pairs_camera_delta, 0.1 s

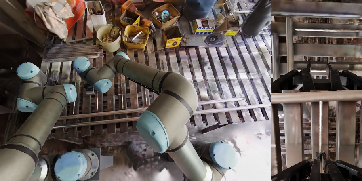R -245 -2 1020, 1 39 92, -100 6 -2, 8. L -445 42 939, 0 39 92, -10 -92 39, 39. Camera 976, 0 -39 -92

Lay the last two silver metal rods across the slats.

R: position x=+0 y=+7 z=+15 rotation rx=-0.4 ry=-0.4 rz=-0.7 grip=-8 | L: grip=+1
